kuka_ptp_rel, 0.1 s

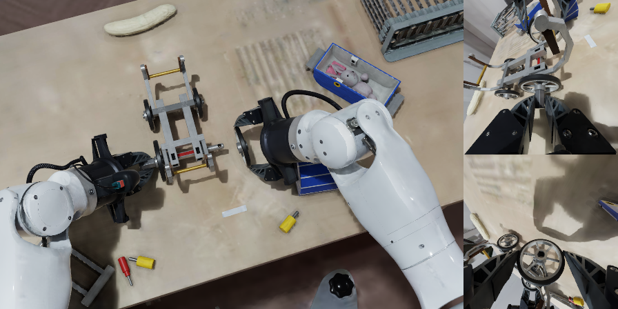R joints -64 -70 69 -78 139 2 -66, 536 -96 59, 40 47 -79, -87 -9 -49, 75. L joints 60 -71 -70 -64 30 -11 -61, 555 84 44, 35 -64 -68, -89 0 -46, 15. Camera 175 26 1003, 35 -9 -93, -26 -97 0

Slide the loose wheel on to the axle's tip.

R: PTP_REL {A1 0.51, A2 -0.21, A3 0.14, A4 0.98, A5 0.32, A6 0.48, A7 -0.06}
R: GRIP(60.7)
L: GRIP(0.0)
